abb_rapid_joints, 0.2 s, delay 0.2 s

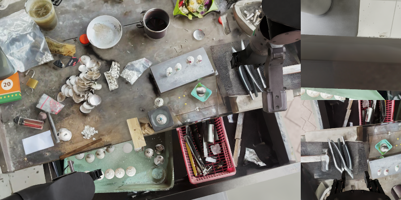R joints 111 49 -128 -97 -6 -37 60, 407 -258 267, 0 0 -100, 16 99 0, 40. L joints -67 48 127 -106 50 2 -46, 272 207 24, 16 -1 -99, -5 100 -2, 27. Camera 179 44 1116, 23 -6 -97, -26 -96 0
T_ROB_R: MoveAbsJ [111.2,48.5,-128.1,-96.6,-6.0,-37.0,60.5], vmax, fine, tool0;
T_ROB_R: g_MoveTo 40.0;
T_ROB_L: MoveAbsJ [-67.5,47.9,126.9,-106.3,49.9,1.9,-45.9], vmax, fine, tool0;
T_ROB_L: g_MoveTo 27.4;

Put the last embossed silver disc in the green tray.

T_ROB_R: g_MoveTo 40.5;
T_ROB_L: MoveAbsJ [-69.8,50.0,126.7,-110.0,49.3,1.3,-47.9], vmax, fine, tool0;
T_ROB_L: g_MoveTo 42.4;
